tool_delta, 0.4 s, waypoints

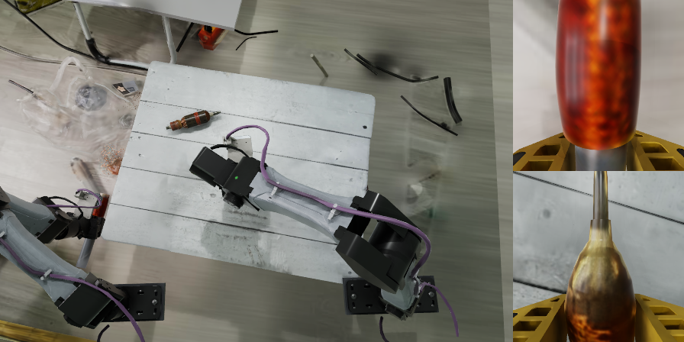R -20 832 214, 1 94 35, 99 -5 11, 41. L -487 1142 145, 11 97 21, 98 -7 -19, 29. Camera 874, 1 96 27, 100 -1 0

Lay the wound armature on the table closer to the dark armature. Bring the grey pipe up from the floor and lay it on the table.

R524447433515506492459 L503498468500500501471
